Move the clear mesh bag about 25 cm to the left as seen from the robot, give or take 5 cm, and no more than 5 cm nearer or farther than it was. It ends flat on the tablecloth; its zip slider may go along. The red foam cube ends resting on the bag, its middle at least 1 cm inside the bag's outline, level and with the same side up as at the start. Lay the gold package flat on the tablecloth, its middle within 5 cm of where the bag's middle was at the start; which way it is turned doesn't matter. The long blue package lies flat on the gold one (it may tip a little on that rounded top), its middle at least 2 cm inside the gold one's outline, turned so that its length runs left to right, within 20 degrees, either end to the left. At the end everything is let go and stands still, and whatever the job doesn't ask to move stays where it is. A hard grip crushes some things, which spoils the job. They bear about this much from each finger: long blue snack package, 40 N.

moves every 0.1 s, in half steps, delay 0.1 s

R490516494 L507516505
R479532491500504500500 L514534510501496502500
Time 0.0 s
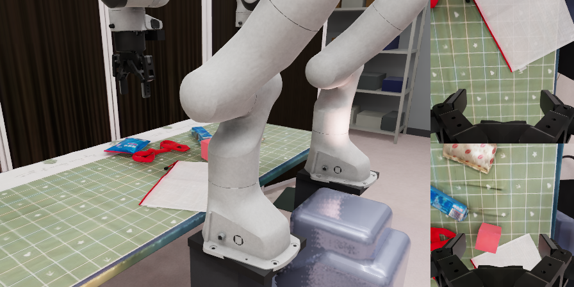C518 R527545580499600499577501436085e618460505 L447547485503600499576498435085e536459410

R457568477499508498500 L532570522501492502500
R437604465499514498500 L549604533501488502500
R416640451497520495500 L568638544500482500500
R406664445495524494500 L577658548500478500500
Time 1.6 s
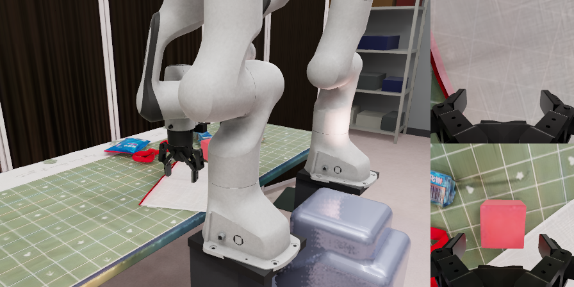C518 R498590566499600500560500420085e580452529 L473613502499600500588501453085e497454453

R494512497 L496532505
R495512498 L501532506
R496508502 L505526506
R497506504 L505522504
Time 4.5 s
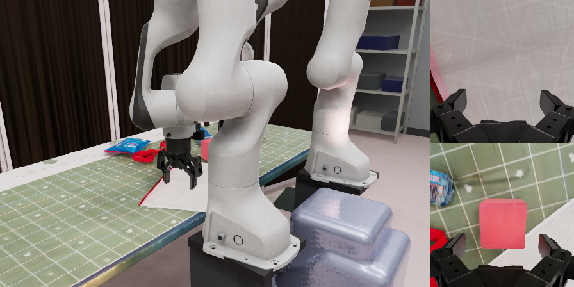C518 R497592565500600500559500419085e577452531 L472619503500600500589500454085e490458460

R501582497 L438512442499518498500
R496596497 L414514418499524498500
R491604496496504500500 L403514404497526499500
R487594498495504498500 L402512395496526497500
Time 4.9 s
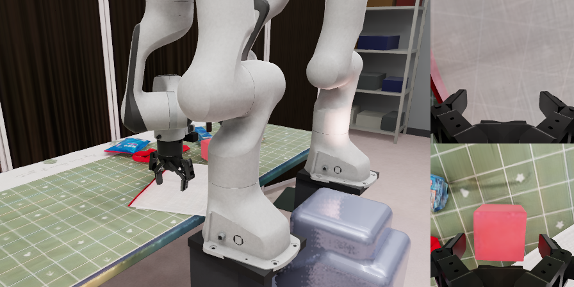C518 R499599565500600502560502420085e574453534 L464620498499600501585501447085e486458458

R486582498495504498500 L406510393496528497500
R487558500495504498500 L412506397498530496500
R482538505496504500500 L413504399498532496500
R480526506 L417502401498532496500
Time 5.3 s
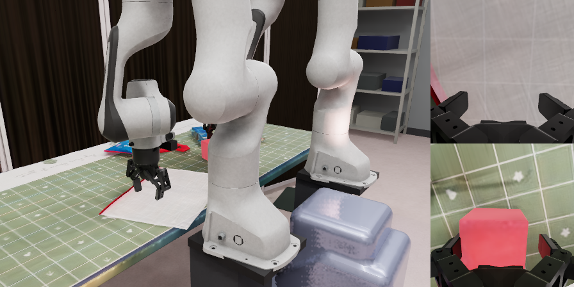C518 R500607564500600501560501420085e566455540 L449621484499600501578501437085e479459451

R480520508 L421502401496532497500
R481520507 L425504399496530497500
R483520507 L428504397496528497500
R485520506 L438504404495522496500
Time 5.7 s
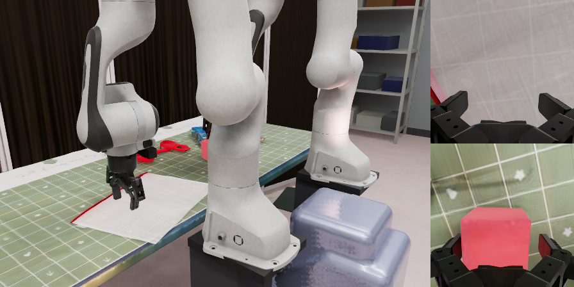C518 R499608565499600501560501420085e565456541 L437621471498600502569503427085e474460443

R489520501 L448504410495516496500
R495516498 L464504426495510496500
R498510496 L477504442495506496500
R500502496 L490496464495506494500
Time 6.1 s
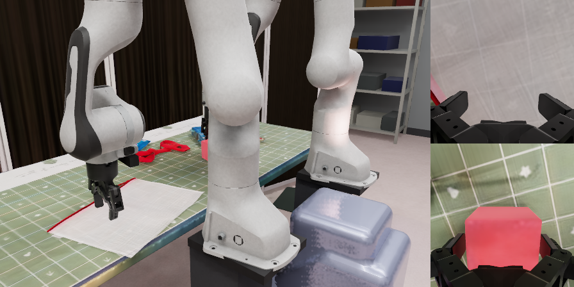C518 R498610565500600500559500419085e563457543 L428621459498600502565503424085e472460437

R501494497 L500488478496506493500
R501492497 L502464483496506493500e550476479
R502490499 L503442485497504495500
R502492499 L498400474496504497500
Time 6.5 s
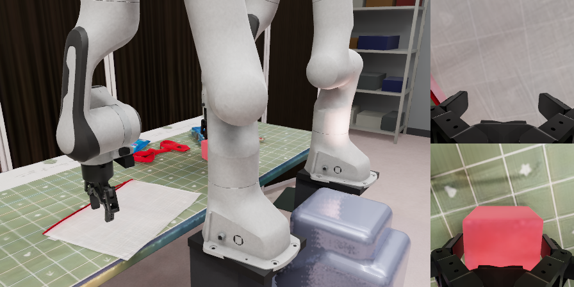C518 R498611565500600499559499419085e561458544 L427621458499600502564502423085e471460435

R503492501 L496366462494504501500
R503492501 L489338431489506501500e735444587
R503492501 L481320408488506502500e747456588
R503492501 L466320387487506505500
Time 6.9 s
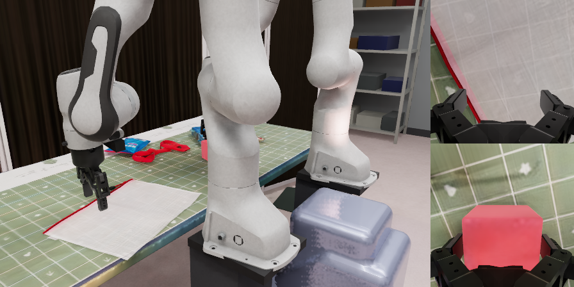C518 R497611565500600499559499419085e561458544 L423610458502600505565503424085e483455436

R503492501 L453332380490504507500
R504494500 L448356378495502503500
R506496499 L446378379
R508498498 L450400391
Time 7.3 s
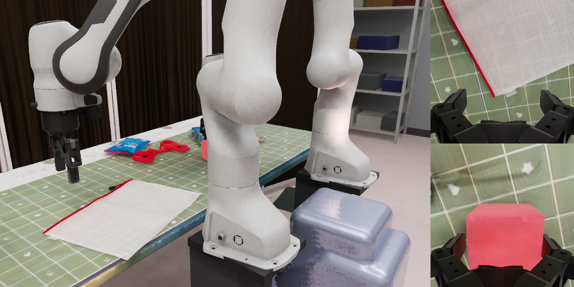C518 R497610565499600500559500419085e562457543 L413584441498600499564501423085e508452443

R510500497 L455412401502504495500
R510502497 L471432427502506495500
R508500498 L483450450502506495500
R504500498 L496472475502508495500
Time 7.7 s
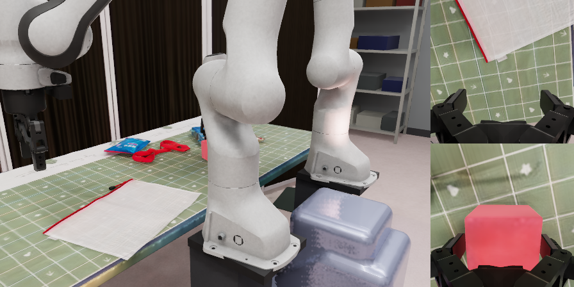C518 R498610565499600500559500419085e562457543 L404571426498600500565501424085e509451442

L508488489501508493500
L514494497499508494500
L517496498499508494500
L517494498500506496500
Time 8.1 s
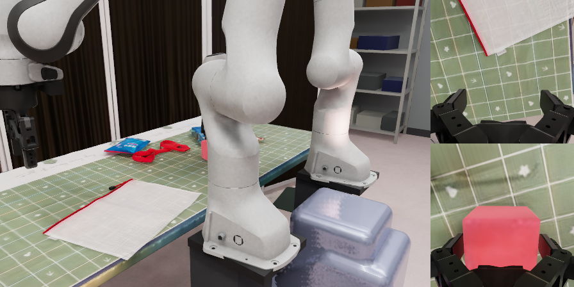C518 R498610565500600500559500419085e563457543 L402569424498600500565501424085e507451441

L517492498500506496500
L515492499500506496500
L512490498
L509492500
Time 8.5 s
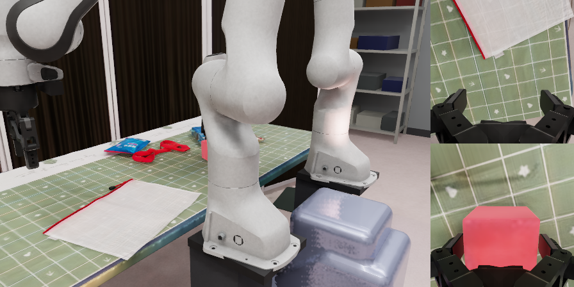C518 R498610565500600500559500419085e563457543 L403569424500600500563500422085e507451441

L507492501
L505494502
L505496502
L504498503
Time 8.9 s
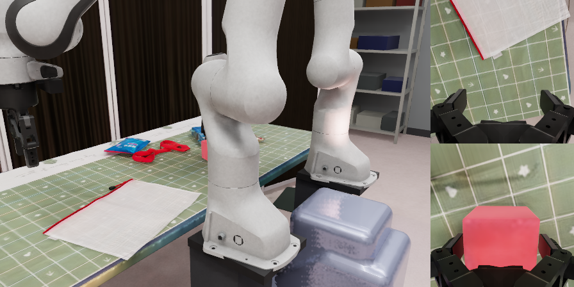C518 R498610565500600500559500419085e563457543 L404568424501600500562499422085e508451441

L505502502
L505504502
L504506503
L504504503
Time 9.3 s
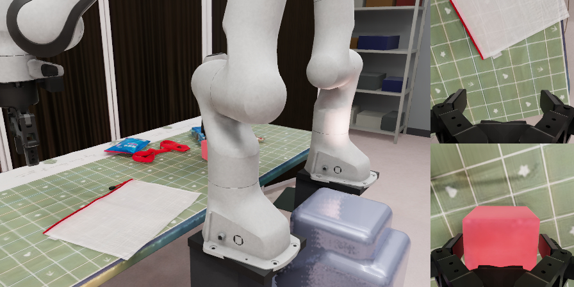C518 R498610565500600500559500419085e563457543 L404568424501600499562499422085e509451442

hold
hold
hold
hold
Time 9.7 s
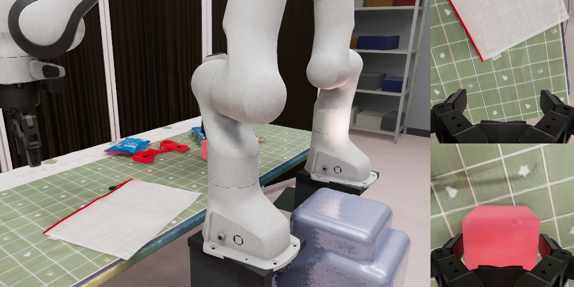C518 R498610565500600500559500419085e563457543 L405568424501600500563499422085e509451442

hold
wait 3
R500500500500502500460
R500500500500502500460
R500500500500500500460
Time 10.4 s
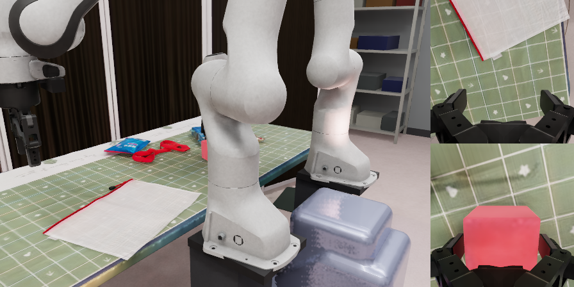C518 R498610565500600500559500419077e563457543 L404568424501600500562500422085e509451442

R500500500500500500466
R500502500500500500480
R500502500500500500479
R500502500500500500479
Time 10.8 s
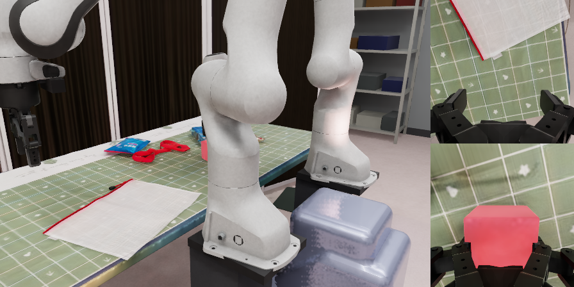C518 R498610565500600500559500419056e563457542 L404568424500600500562500422085e509451442

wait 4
R502488499
R502474499
R500438496
R496404493
R481394467
R466394443
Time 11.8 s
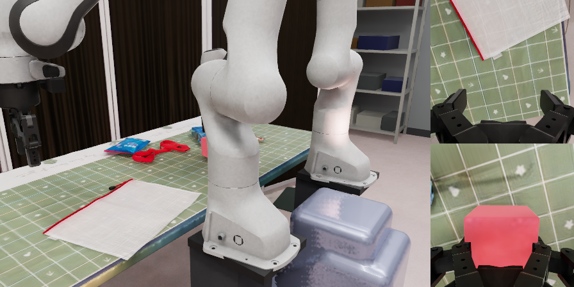C518 R497604564501600499557499418056e566455539 L404568424500600500562500422085e509451442

R445426403501494502490
R427458369
R411484348
R402498339
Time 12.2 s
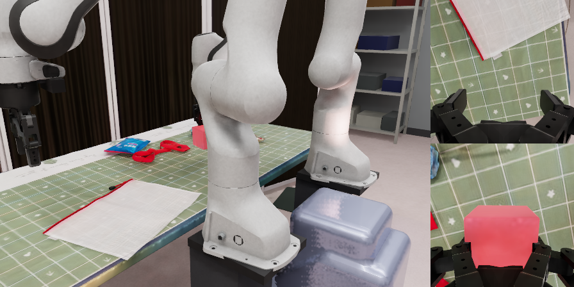C518 R489593551500600502559501419055e573453531 L404568424500600500562500422085e509451442

R397508342
R394514348
R388520351
R386524350
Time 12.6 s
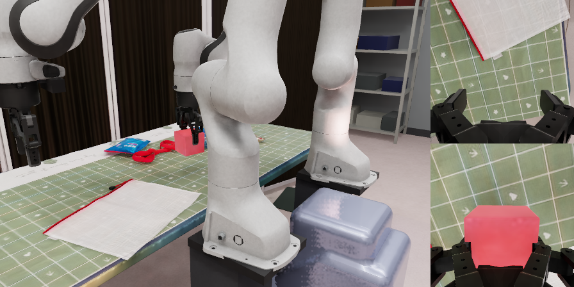C518 R476590526499600502559502419055e568454529 L404568424500600500562500422085e509451442

R383524349
R382524347
R381522346
R381520346
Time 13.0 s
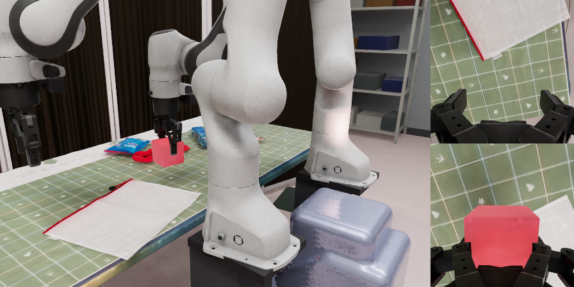C518 R462591503499600501559502419055e554459529 L404568424500600500562500422085e509451442

R386526354
R388532364
R409562399
R426588428
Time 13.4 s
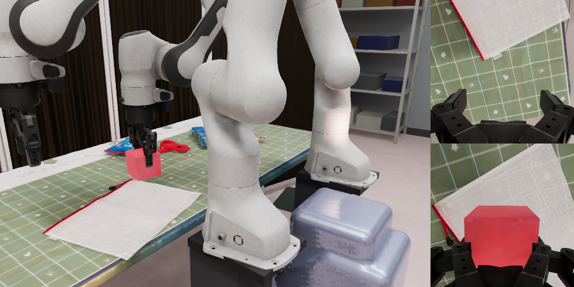C518 R448591481500600500559500419055e540468526 L404568424500600500562500422085e509451442

R449596463
R464592487
R471572497
R472552499
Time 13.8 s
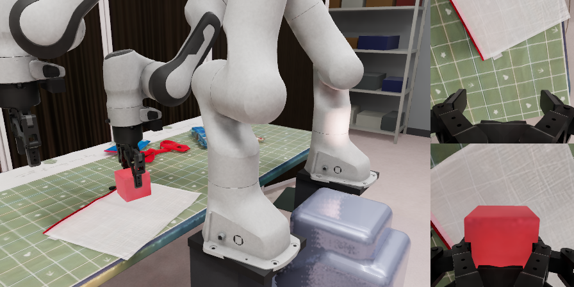C518 R444603474503600501559499419055e530477522 L404568424500600500562500422085e509451442

R476530497498498505490
R479516495498498505490
R480508492498498505490
R481506494498498505490
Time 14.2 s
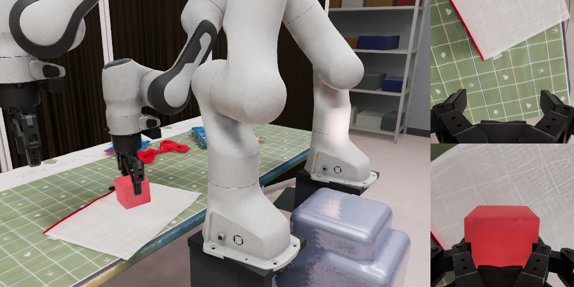C518 R443608475503600501559499419055e528480522 L404568424500600500562500422085e509451442

R481508494498500505490
R482508496498500505490
R485510497
R489510497
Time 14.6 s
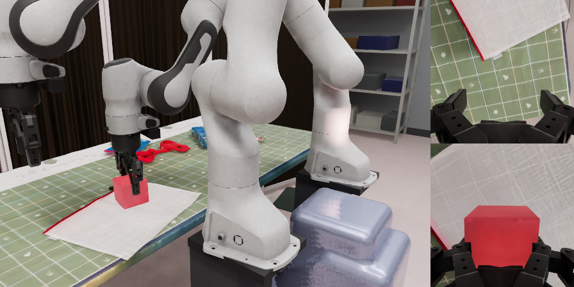C518 R442607474501600501559500419055e528480522 L404568424500600500562500422085e509451442

R492508497
R496504497
hold
hold
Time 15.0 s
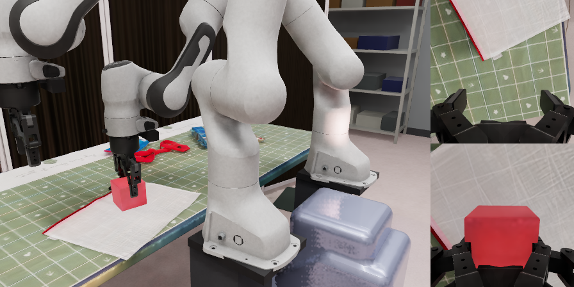C518 R441609474500600500559500419055e527481522 L404568424500600500562500422085e509451442

hold
hold
R503496501500500500530
R501490502500500500530
R501478502500500500530
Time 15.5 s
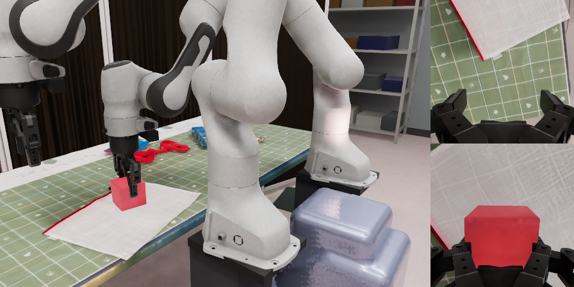C518 R440609474500600500559500419059e527481522 L404568424500600500562500422085e509451442

R503466501500500500521
R506432503500500500509
R511398508
R530376532
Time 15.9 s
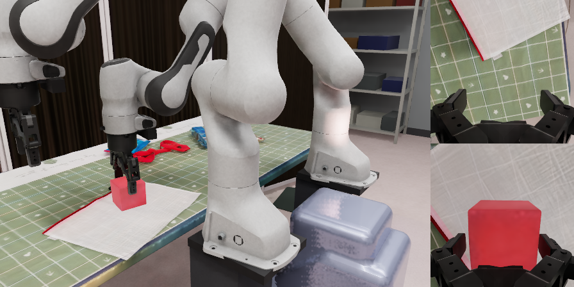C518 R438606473499600500559501419085e528480522 L404568424500600500562500422085e509451442

R548366554
R580394596499498494500
R608428629498496492500
R633464656498496492500
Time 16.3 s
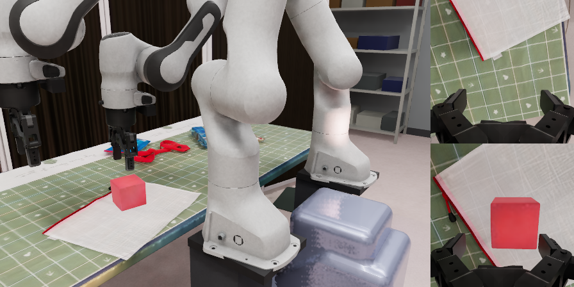C518 R438592477497600501558502418085e534474524 L404568424500600500562500422085e509451442

R643484667498498492500
R645492666
R643492662496500497500
R640490657497502499500
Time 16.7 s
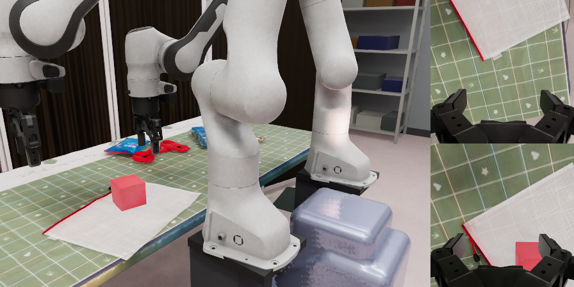C518 R452589503500600501558500418085e548463530 L404568424500600500562500422085e509451442

R639490658
R637490659500504500500
R636490657
R632490654499504503500
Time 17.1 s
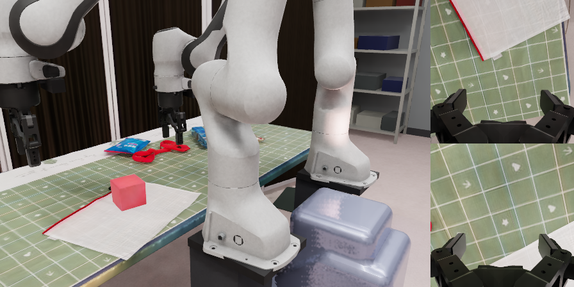C518 R467590526501600501556500417085e560457532 L404568424500600500562500422085e509451442

R631490652497504504500
R631492651497506504500
R630492649499506503500
R628494645499506503500
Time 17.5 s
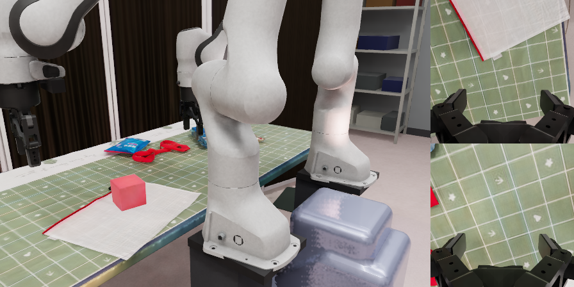C518 R480590547501600501554500416085e569454532 L404568424500600500562500422085e509451442

R626494642496504502500
R624496638496504502500
R621496637497504504500
R619496637497504504500
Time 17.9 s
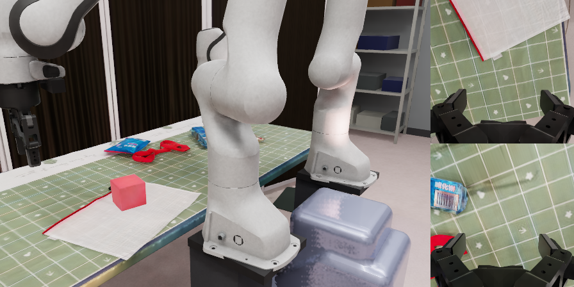C518 R497590574502600501551500414085e576452534 L404568424500600500562500422085e509451442

R618498635497504504500
R617498633
R614500632499502503500
R609502635
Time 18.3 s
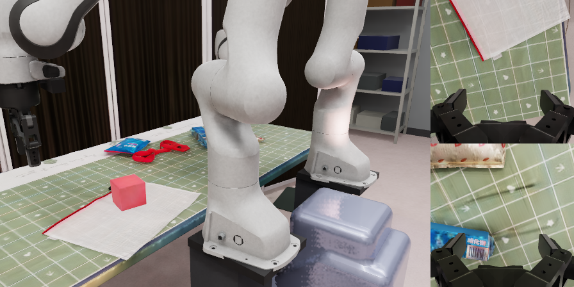C518 R512590597501600501548500412085e579452538 L404568424500600500562500422085e509451442

R603504638498500501500
R591508631
R582514622497500499500
R561518590
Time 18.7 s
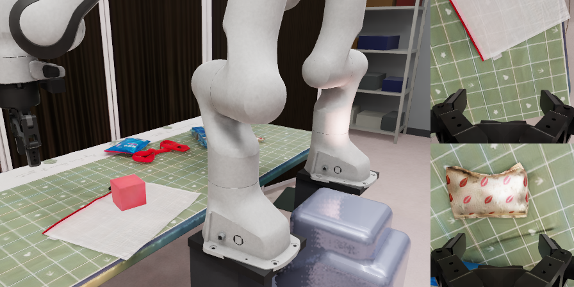C518 R527589618499600502546502411085e580453543 L404568424500600500562500422085e509451442

R544518563495498498500
R525514530493496499500
R513510507493496499500
R506506495493496499500
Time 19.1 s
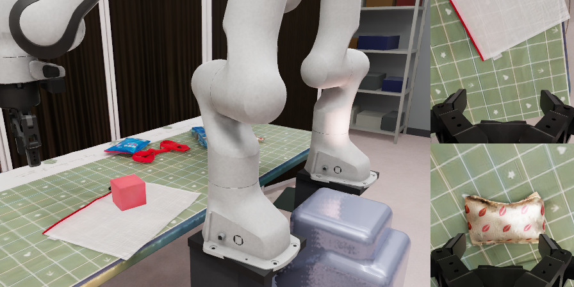C518 R533590630500600503545502411085e578454548 L404568424500600500562500422085e509451442

R507504487494496501500
R507504487494496501500
R509504486494496501500
R507504487494498501500
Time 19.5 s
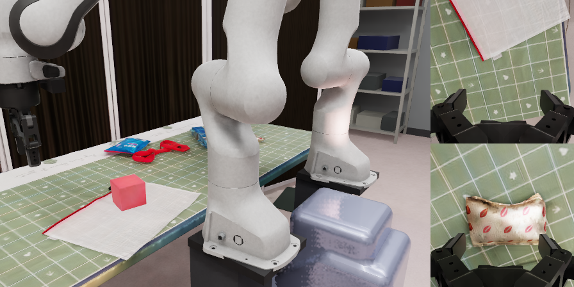C518 R533590630501600502546502411085e578455549 L404568424500600500562500422085e509451442

R504502491
R503500494
R500500496
hold
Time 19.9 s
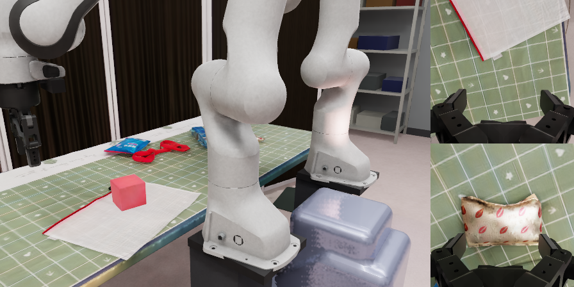C518 R534591629501600500547500412085e578455549 L404568424500600500562500422085e509451442

R498500496
hold
hold
hold
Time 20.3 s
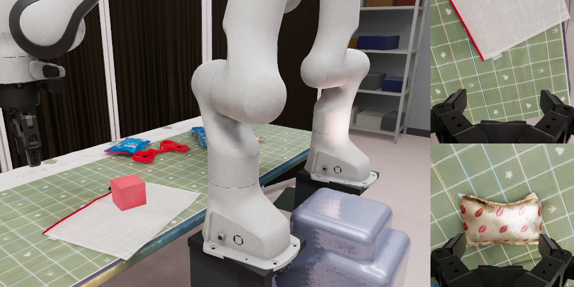C518 R534591629500600500547500412085e578455549 L404568424500600500562500422085e509451442

hold
R511510508500500500460
R521522518500498500460
R543544539500496500460
R559566557500494500475
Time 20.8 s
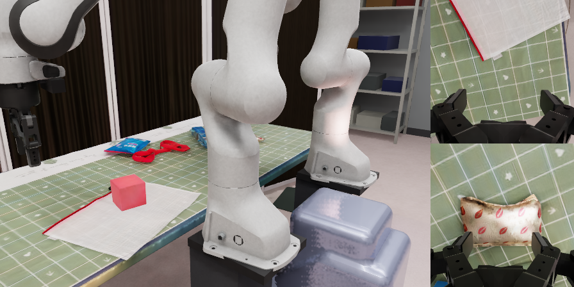C518 R534591629500600499547500412069e578455549 L404568424500600500562500422085e509451442

R568588575502494499490
R571602585504494498500
R549604572504494498500
R524600555504496498500
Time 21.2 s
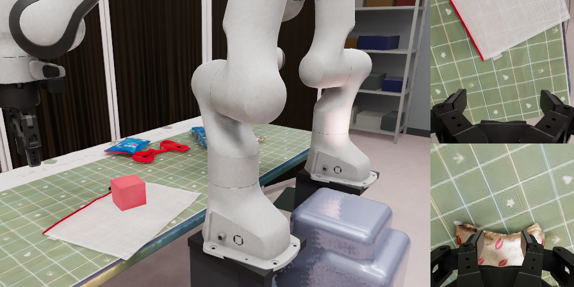C518 R546602636499600498549499413044e575458558 L404568424500600500562500422085e509451442

R491580530
R463558510
R445532499504494500500
R439514496504494500500
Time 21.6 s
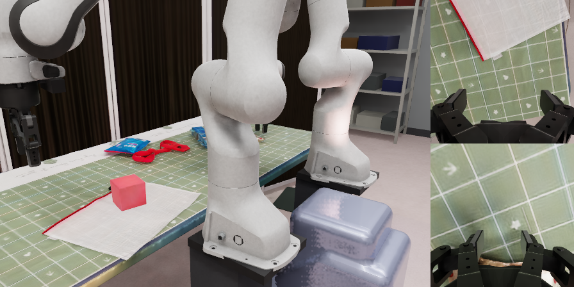C518 R547613638500600498551498414044e570464568 L404568424500600500562500422085e509451442

R438506503504472500500
R438504510504454500500
R436506511504430500500
R437510508506416499500
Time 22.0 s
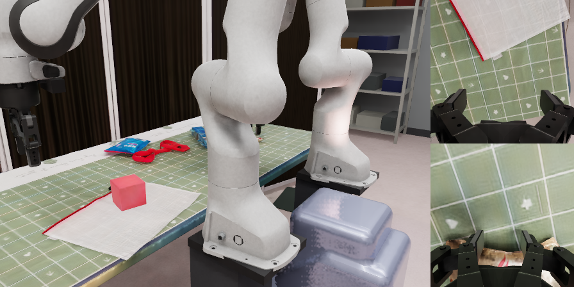C518 R539614636499600498563499422044e568465568 L404568424500600500562500422085e509451442

R440512502505408497500
R442514497505404497500
R447512489504404498500
R451510483504402498500
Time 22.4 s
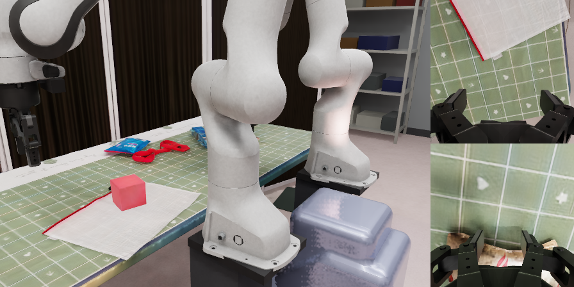C518 R530614634499600498591501458044e567465568 L404568424500600500562500422085e509451442

R458508479504410498500
R465506476504416495500
R480502465504440495500
R492500455503460496500
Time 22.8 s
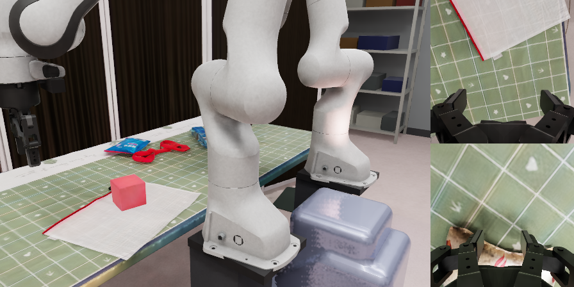C518 R523613630498600498600501496044e567465568 L404568424500600500562500422085e509451442

R507500431503478496500
R519498411504486498500
R529496392505508497500
R539494380505528497500
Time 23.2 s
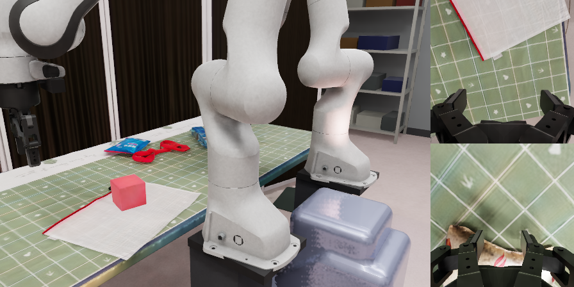C518 R521614624499600498599501510044e567464567 L404568424500600500562500422085e509451442

R539494371504548495500
R537494363503558496500
R528496359503564496500
R521496358504568498500
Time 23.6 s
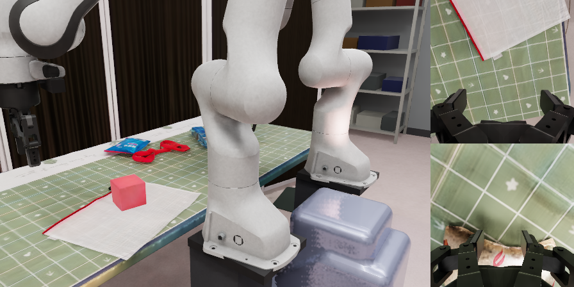C518 R525614607499600499599500488044e568460558 L404568424500600500562500422085e509451442

R509498362504568498500
R501500364502568499500
R485500372502548499500
R474502376500530500500
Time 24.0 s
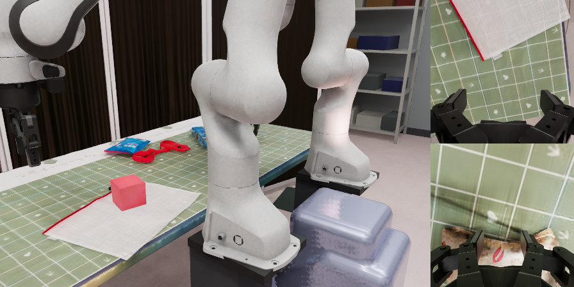C518 R524614589500600500590500457044e568457550 L404568424500600500562500422085e509451442

R464502379500514500500
R457504378500508500500
R452504374
R450504370
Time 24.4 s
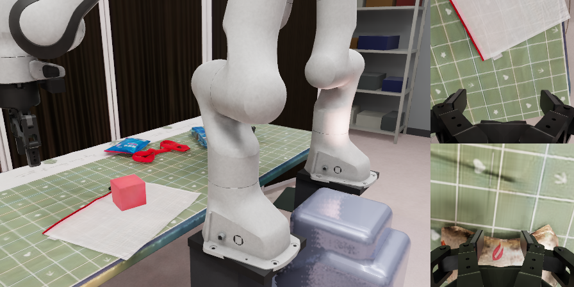C518 R518614574500600499586500449044e567456544 L404568424500600500562500422085e509451442

R450506370
R453508371
R454512373
R451516377
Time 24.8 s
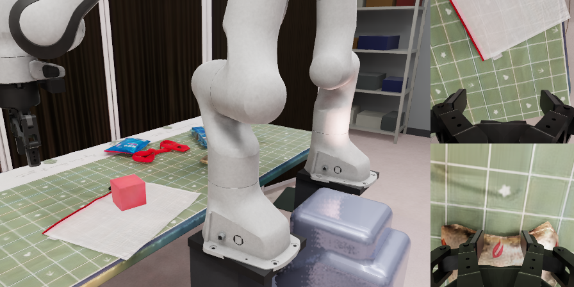C518 R510614558500600499585500448044e565456539 L404568424500600500562500422085e509451442

R446518379
R441522382
R435524385
R432528387
